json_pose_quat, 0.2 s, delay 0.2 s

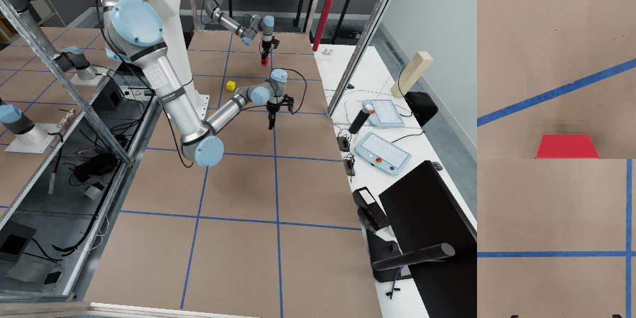R 551 -275 151, -1 0 -100, -1 -100 0, 87. L 537 562 57, 0 0 -100, -35 -94 0, 51. Camera 423 -1130 1006, -4 57 -82, 100 7 0
{"right": {"position": [0.551, -0.275, 0.151], "rotation": [0.001, 1.000, -0.006, -0.003], "gripper": 0.087}, "left": {"position": [0.537, 0.562, 0.057], "rotation": [0.001, -0.984, 0.179, -0.001], "gripper": 0.051}}

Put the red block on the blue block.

{"right": {"gripper": 0.088}, "left": {"position": [0.537, 0.563, 0.090], "rotation": [0.000, -0.984, 0.178, -0.001], "gripper": 0.010}}
